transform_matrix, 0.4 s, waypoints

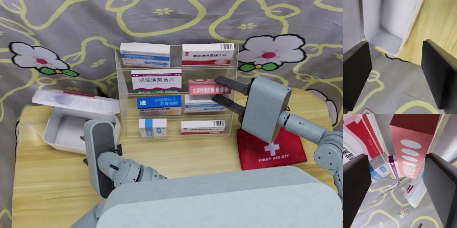R 496 -134 224, 64 71 -31, -52 10 -85, 50. L 372 212 229, 39 39 -84, -91 -1 -42, 50. Camera 159 31 1020, 33 -4 -94, -11 -99 0
right matrix: 0.567 -0.521 0.638 0.496 -0.701 0.102 0.706 -0.134 -0.433 -0.847 -0.308 0.224; gripper: 0.050
left matrix: 0.169 -0.906 0.388 0.372 -0.921 -0.005 0.389 0.212 -0.351 -0.424 -0.835 0.229; gripper: 0.050

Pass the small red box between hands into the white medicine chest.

right matrix: 0.571 -0.627 0.530 0.499 -0.639 0.066 0.766 -0.140 -0.516 -0.776 -0.363 0.213; gripper: 0.045
left matrix: 0.170 -0.906 0.388 0.372 -0.921 -0.006 0.390 0.212 -0.351 -0.424 -0.835 0.229
